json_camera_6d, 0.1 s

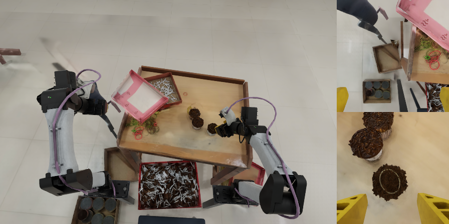R 272 69 933, -39 -5 92, 82 -48 32, 51. L -326 -20 773, 1 7 100, 100 5 -2, 94. Camera 957, 2 -51 -86
{"right": {"position": [0.272, 0.069, 0.933], "rotation": [-0.428, -0.874, -0.230, 0.816, -0.483, 0.318], "gripper": 0.051}, "left": {"position": [-0.326, -0.020, 0.773], "rotation": [0.052, -0.996, 0.069, 0.999, 0.051, -0.016], "gripper": 0.094}}

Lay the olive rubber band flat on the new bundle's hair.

{"right": {"position": [0.280, 0.074, 0.901], "rotation": [-0.453, -0.862, -0.229, 0.795, -0.506, 0.334], "gripper": 0.052}, "left": {"position": [-0.326, -0.020, 0.773], "rotation": [0.052, -0.996, 0.069, 0.999, 0.051, -0.016], "gripper": 0.094}}
